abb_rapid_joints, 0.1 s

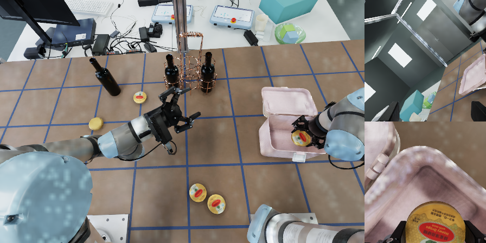R joints 55 -89 131 -134 -90 22, 407 -489 76, 0 0 -100, -83 -55 1, 72. L joints -97 -118 -127 65 34 44, 475 -40 305, 48 -88 0, -62 -34 -71, 88. Camera 183 -16 789, 41 4 -91, -2 -100 -5
T_ROB_R: MoveAbsJ [54.8,-88.6,131.4,-134.1,-89.5,21.9], vmax, fine, tool0;
T_ROB_R: g_MoveTo 71.9;
T_ROB_L: MoveAbsJ [-97.5,-118.4,-127.0,65.4,34.4,44.1], vmax, fine, tool0;
T_ROB_L: g_MoveTo 88.2;

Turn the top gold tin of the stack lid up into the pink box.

T_ROB_R: MoveAbsJ [55.0,-85.8,132.7,-138.0,-89.6,22.0], vmax, fine, tool0;
T_ROB_R: g_MoveTo 31.6;
